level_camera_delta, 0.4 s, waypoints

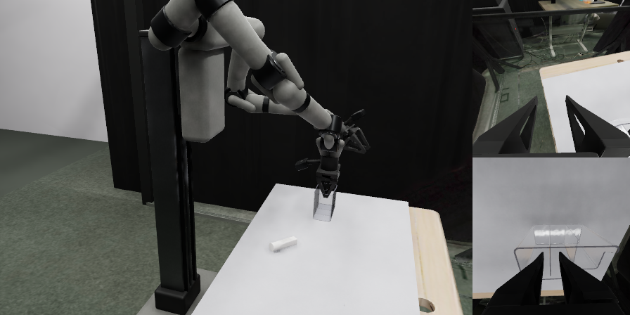R 303 559 1185, 0 100 1, 35 0 94, 26. L 466 454 1336, 72 50 -48, -55 0 -83, 49. Base. Camera 644, 0 34 94, 100 0 0

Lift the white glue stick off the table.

R490460510499500500501 L500499500499500500501 B500500501
